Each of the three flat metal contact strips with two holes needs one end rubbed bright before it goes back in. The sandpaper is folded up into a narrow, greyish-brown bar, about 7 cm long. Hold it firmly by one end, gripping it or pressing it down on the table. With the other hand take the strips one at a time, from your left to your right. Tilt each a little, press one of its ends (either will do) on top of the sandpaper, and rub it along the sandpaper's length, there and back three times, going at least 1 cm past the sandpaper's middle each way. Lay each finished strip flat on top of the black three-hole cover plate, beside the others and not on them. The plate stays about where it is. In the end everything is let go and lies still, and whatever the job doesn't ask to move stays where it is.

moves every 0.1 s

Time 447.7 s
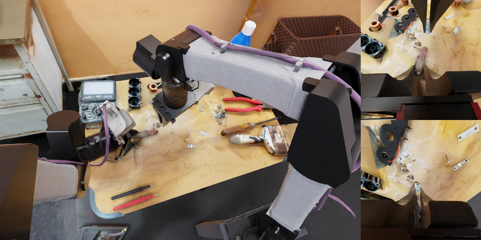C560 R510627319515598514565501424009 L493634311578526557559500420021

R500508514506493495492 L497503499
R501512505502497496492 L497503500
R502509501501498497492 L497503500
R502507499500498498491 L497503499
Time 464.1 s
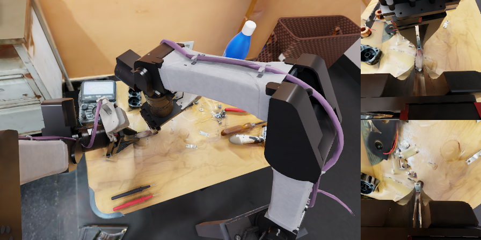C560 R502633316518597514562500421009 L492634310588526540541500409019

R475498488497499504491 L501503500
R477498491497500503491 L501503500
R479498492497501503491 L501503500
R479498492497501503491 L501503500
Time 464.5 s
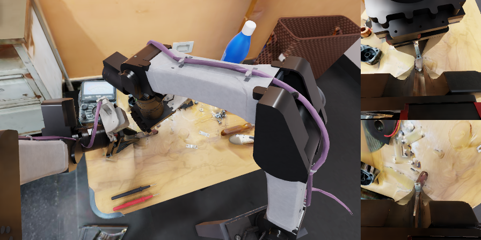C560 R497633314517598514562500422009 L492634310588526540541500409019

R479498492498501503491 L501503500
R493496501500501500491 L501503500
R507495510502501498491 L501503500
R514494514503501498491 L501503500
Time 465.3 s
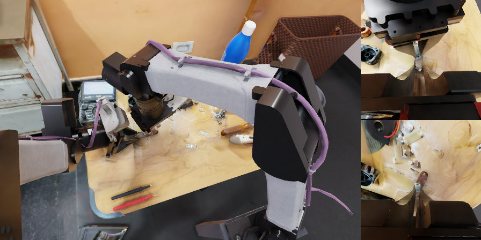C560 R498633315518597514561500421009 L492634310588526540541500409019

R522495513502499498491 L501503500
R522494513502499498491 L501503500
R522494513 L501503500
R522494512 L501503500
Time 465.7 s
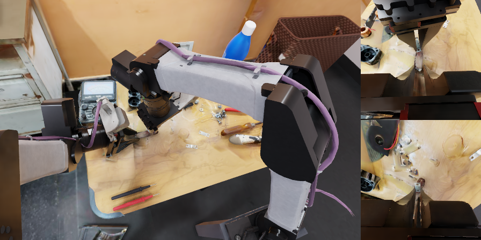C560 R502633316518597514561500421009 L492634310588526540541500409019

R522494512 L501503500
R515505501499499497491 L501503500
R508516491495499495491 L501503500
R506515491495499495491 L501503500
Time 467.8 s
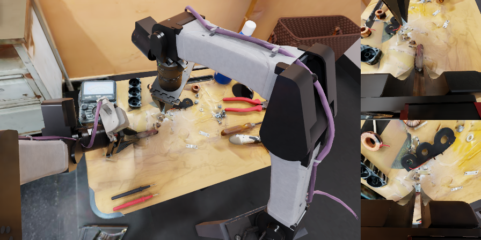C560 R509627331510599514594495467009 L492634310588526540541500409019

R507495532491426504491 L501503500
R504495530492426505491 L501503500
R503497527493425506491 L501503500
R497511517494444506491 L501503500
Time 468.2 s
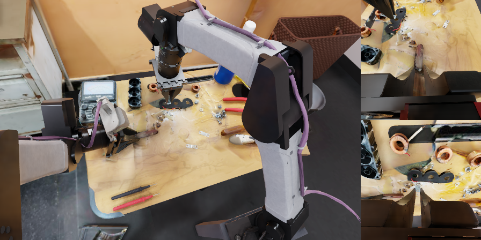C560 R511628339500600508594497534009 L492634310588526540541500409019

R493523508496462505491 L501503500
R492522503498480504491 L501503500
R496516500499489502491 L501503500
R498509498499495501491 L501503500
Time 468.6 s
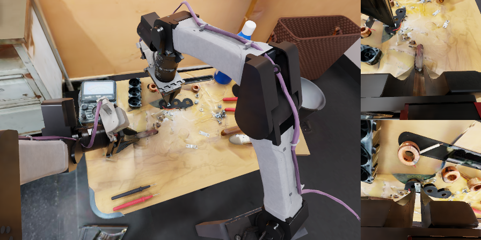C560 R510635341497600507585499553009 L492634310588526540541500409019

R497507498499497502491 L501503500
R497507498498498502491 L501503500
R497508498498498502491 L501503500
R497508498498497502491 L501503500
R497508497498497501491 L501503500
R497508497498498501491 L501503500
R497508498498498502491 L501503500
R497508498498498502491 L501503500
R497508497498498502491 L501503500
R497508498498498502491 L501503500
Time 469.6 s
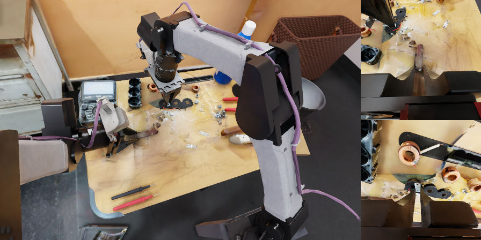C560 R510635341497600507585499553009 L492634310588526540541500409019

R497508497498498501491 L501503500
R495488500500498503517 L501503500
R493469503503498505517 L501503500
R493464503503498505514 L501503500
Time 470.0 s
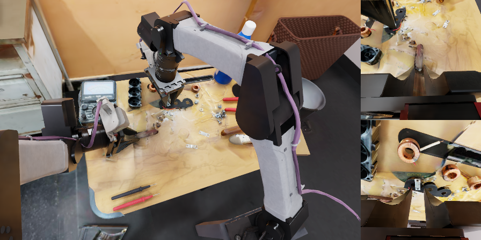C560 R511633340498600506585499553025 L492634310588526540541500409019

R491460505504498506500 L501503500
R502464490502487503500 L501503500
R513468474499477500500 L501503500
R524475458498464498500 L501503500
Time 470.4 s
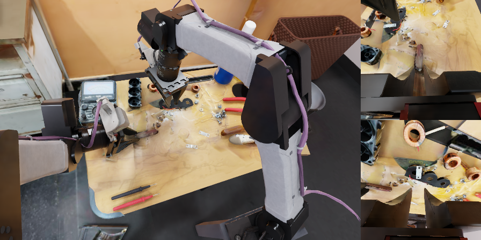C560 R514629335500600503578498562025 L492634310588526540541500409019

R528482453499456498500 L501503500
R531488450499450498500 L501503500
R533491449498448497500 L501503500
R529497455498451496500 L501503500
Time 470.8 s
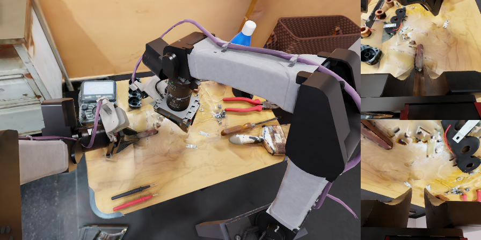C560 R525629315507600497542499591025 L492634310588526540541500409019

R523502462499455497500 L501503500
R513513476499470498500 L501503500
R506520485498484498500 L501503500
R500517495499493500500 L501503500
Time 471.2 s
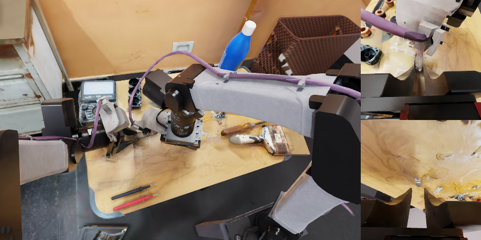C560 R530634305512599497515501599025 L492634310588526540541500409019

R498513497499496501500 L501503500
R497509498499497501500 L501503500
R497505499 L501503500
R497504499 L501503500
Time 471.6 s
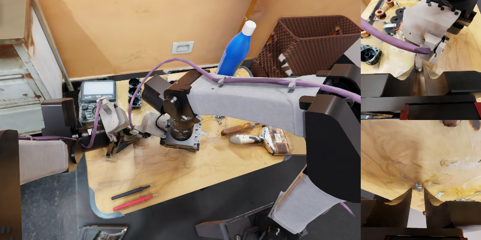C560 R530637305513599498514500599025 L492634310588526540541500409019

R497503499 L501503500
R497503499498498502500 L501503500
R497503499498498502500 L501503500
R497503499498498502500 L501503500
R497503499498498502500 L501503500
R497503499498498502500 L501503500
R497503499498498502500 L501503501
R497504499498498502474 L501503500
R497504499498498502474 L501503500
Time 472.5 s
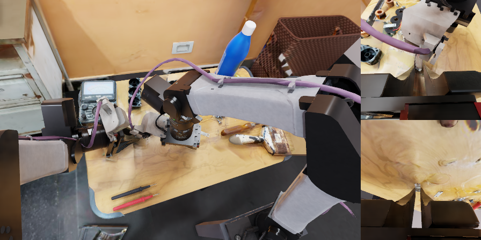C560 R530637305513599499513499599009 L492634310588526540541500409019

R497504497497498502490 L501503500
R497504497497499502492 L501503500
R494488500499498504491 L501503500
R490472503501498506491 L501503500
R489473504501498507491 L501503500
R485476507503499509492 L501503500
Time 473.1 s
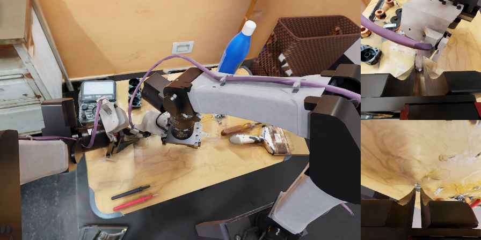C560 R531635305514599499513499599009 L492634310588526540541500409019

R487482505502498508492 L501503500
R489485504501498507492 L501503500
R489485503501498507492 L501503500
R489485504501498507492 L501503500
R489485504501498507492 L501503500
R489485503501498507492 L501503500
R489485504501498507492 L501503500
R489485503501498507492 L501503500
R489485503501498507492 L501503500
R489485503501498507492 L501503500
R489485503501498507492 L501503500
R489485503501498507491 L501503500
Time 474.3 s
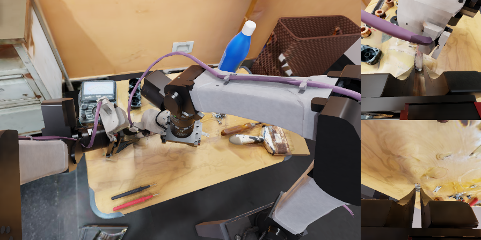C560 R530633306512599500513498599009 L492634310588526540541500409019

R490488503501499506491 L501503500
R494493501500499504491 L501503500
R498498500 L501503500
L501503500
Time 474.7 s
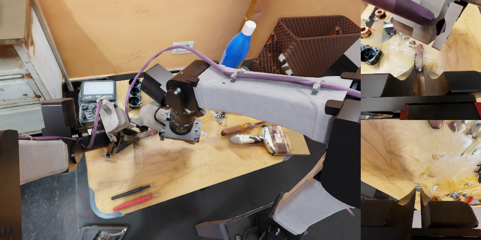C560 R528631307508600501512498599009 L492634310588526540541500409019

L501503501
L501503500
R496496505501507502491 L501503500
R493492511503513503491 L501503500
R491492512505528503491 L501503500
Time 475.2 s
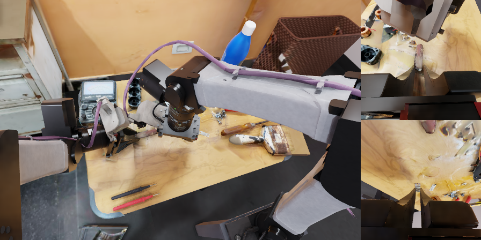C560 R525629308505600503516496599009 L492634310588526540541500409019

R493495510504542502491 L501503500
R492499509505555502491 L501503500
R490503510505562501491 L501503500
R488505509505566501491 L501503500
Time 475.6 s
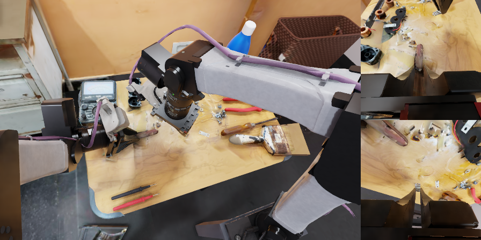C560 R520625311501600507559494580009 L492634310588526540541500409019

R488505511506569501491 L501503500
R487505513507570501491 L501503500
R487504514508571500491 L501503500
R484505512508570500491 L501503500
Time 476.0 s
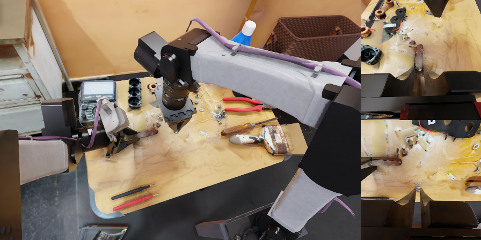C560 R515623313503599511596494528009 L492634310588526540541500409019

R482506511508569500491 L501503500
R482506512509569501491 L501503500
R483507514509570501491 L501503500
R484509513509568500491 L501503500
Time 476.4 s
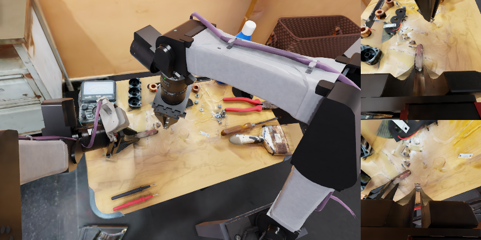C560 R509621315508599512593497464009 L492634310588526540541500409019

R485512512509565500491 L501503500
R484518512508548500491 L501503500
R482522513507532500491 L501503500
R490528507504518497491 L501503500
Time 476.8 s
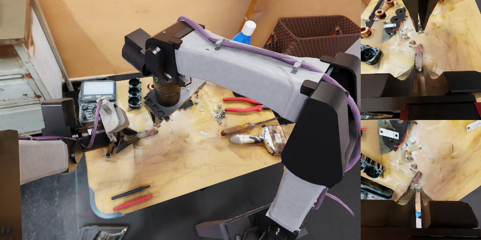C560 R504623317511599513569501428009 L492634310588526540541500409019

R498533502502511494491 L501503500
R503529500501507493491 L501503500
R506526499500504493491 L501503500
R507523500500503493491 L501503500
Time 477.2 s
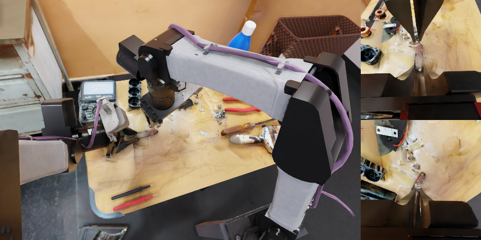C560 R502626317512598513565502424009 L492634310588526540541500409019

R508521501500503494491 L501503500
R508520501501502494491 L501503500
R508519500501502494491 L501503500
R509519500500502493491 L501503500
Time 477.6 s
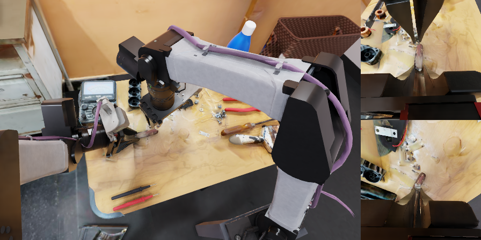C560 R502627317512598513565502424009 L492634310588526540541500409019

R508518500500502494491 L501503500
R508518501501502494491 L501503500
R508517501501502494491 L501503500
R508517501500502494491 L501503500
R508518501500502494491 L501503500
R508517501500502494491 L501503501
R508517501501502494491 L501503500
R508517501501502494491 L501503500
R508517501500502494491 L501503500
R508517501500502494491 L501503500
R508517501500502494491 L501503500
R508517501501502494491 L501503500
R508517501501502494491 L501503500
R508516500500502494491 L501503500
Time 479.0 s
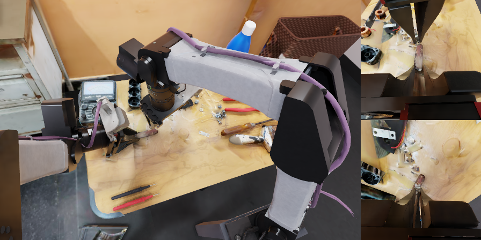C560 R502628317513598512565501424009 L492634310588526540541500409019

R506513500500502495491 L501503500
R506513500501501495491 L501503500
R505512501501501496491 L501503500
R505511500501501496491 L501503500
R506511500500501496491 L501503500
R506512500500501496491 L501503500
R508514500501502495491 L501503500
R511516500501502493491 L501503500
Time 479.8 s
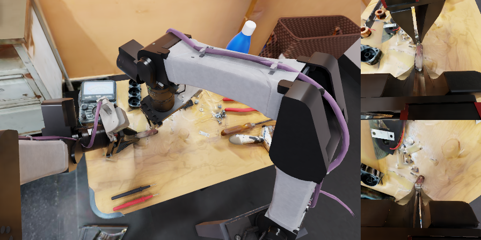C560 R503629317514598512564500423009 L492634310588526540541500409019

R512521500502502493491 L501503500
R512526501502502493491 L501503500
R511527500501502493491 L501503500
R508525499501502494491 L501503500
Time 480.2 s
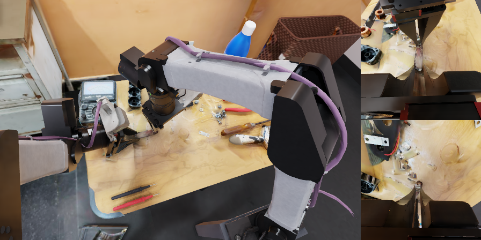C560 R504632317517598513564499423009 L492634310588526540541500409019

R507521500501502495491 L501503500
R507520499501501495491 L501503500
R507520499501501495491 L501503500
R507519499501501495491 L501503500
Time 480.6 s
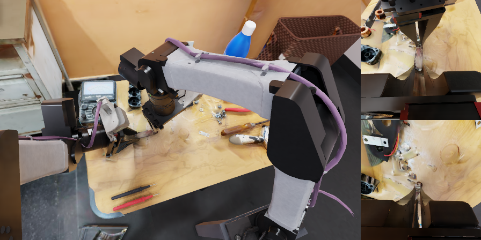C560 R504633317517598513564499423009 L492634310588526540541500409019

R507519499500501495491 L501503500
R507519499500501495491 L501503500
R507519499500502495491 L501503500
R507519499500502495491 L501503500
R506519499500501495491 L501503501
R507519499500501495491 L501503500
R504516497500501496491 L501503500
R501513495499500497491 L501503500
R495514492 L501503500
R489514490498500498491 L501503500
R485515488498501498491 L501503500
R484515488497501498491 L501503500
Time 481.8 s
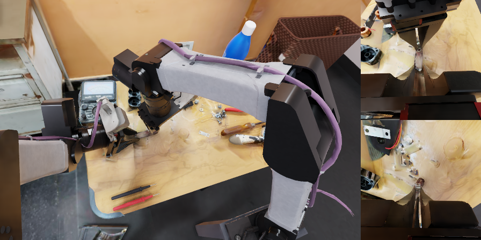C560 R501633316517597515565500424009 L492634310588526540541500409019

R485516489497502498491 L501503500
R486516489497502498491 L501503500
R486516489497502498491 L501503500
R486516488497501497491 L501503500
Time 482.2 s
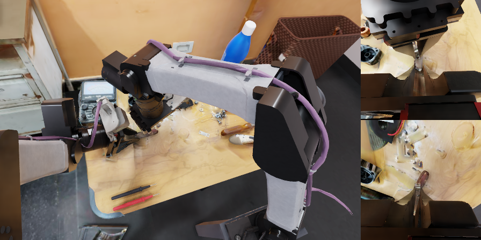C560 R496633315517597515564501424009 L492634310588526540541500409019

R502524493496502493491 L501503500
R519532498496502489491 L501503500
R521531499496502490491 L501503500
R520531498496502490491 L501503501
R519531497496501490491 L501503500
R520531497496501490491 L501503500
R520531497496501490491 L501503501
R520531496496501490491 L501503500
R520531496496502490491 L501503500
R520531496496502490491 L501503501
R518521501499501491491 L501503500
R515511505501501493491 L501503500
R519511508502501493491 L501503500
R523511510502502493491 L501503500
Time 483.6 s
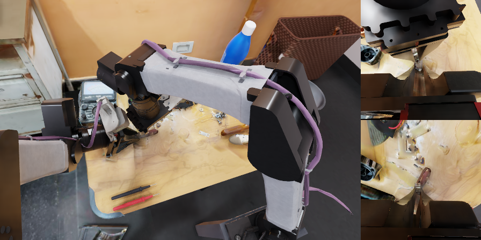C560 R495633314517597515565500424009 L492634310588526540541500409019

R526511511502502493491 L501503500
R529511512502502493491 L501503500
R530511512502501492491 L501503500
R530511511502501492491 L501503500
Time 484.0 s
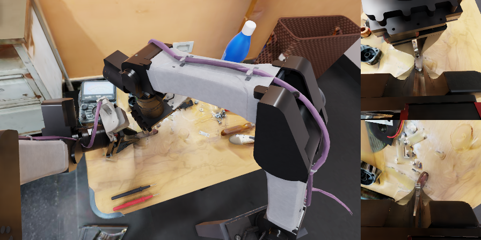C560 R498633315517597515564501423009 L492634310588526540541500409019

R529511511502500492491 L501503500
R530511511502500492491 L501503501
R530511511502500492491 L501503501
R530510511502501492491 L501503500
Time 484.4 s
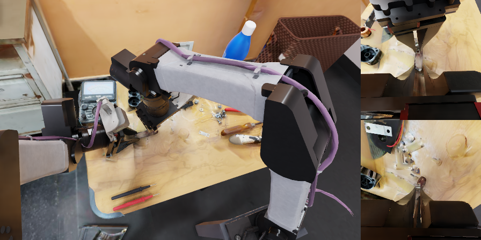C560 R501633316517597515564501423009 L492634310588526540541500409019

R530510511502501492491 L501503500
R530510510502501493491 L501503500
R524521500499500491491 L501503500
R518532490495500490491 L501503500
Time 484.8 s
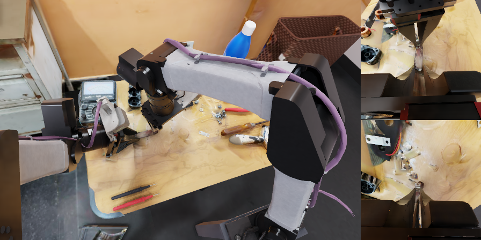C560 R504633317517597515563501423009 L492634310588526540541500409019

R516531490495500490491 L501503500
R517531491495500490491 L501503500
R517530492495500490491 L501503501
R517530492495500490491 L501503500
R517530492495500490491 L501503500
R517530492495500490491 L501503500
R517530492495500490491 L501503500
R517530492495500490491 L501503500
R509521494496500494491 L501503500
R502513495497500498491 L501503500
R496513492497500498491 L501503500
R491514488496500498491 L501503500
R486514487496500498491 L501503501
R484515487496500498491 L501503500
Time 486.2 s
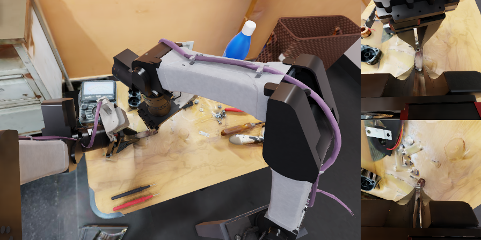C560 R502633317517597515564501423009 L492634310588526540541500409019

R485516487496501498491 L501503501
R486516488497501498491 L501503501
R486516488497502498491 L501503501
R486516487497502497491 L501503500
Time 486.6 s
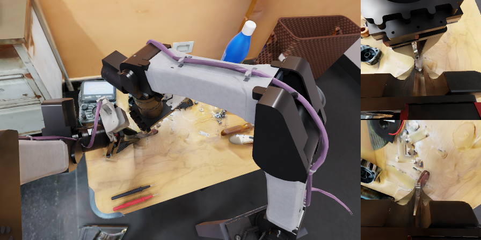C560 R496633315517597515565501424009 L492634310588526540541500409019

R500514497499502495491 L501503501
R514512507502502493491 L501503500
R521511511502502493491 L501503500
R524511512502502493491 L501503501
R527511512502501493491 L501503501
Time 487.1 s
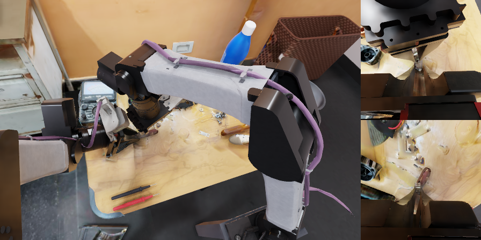C560 R495633314517597515564501423009 L492634310588526540541500409019

R530511512502501493491 L501503501
R530511512502501492491 L501503501
R530511511502501492491 L501503500
R529511511502501492491 L501503501
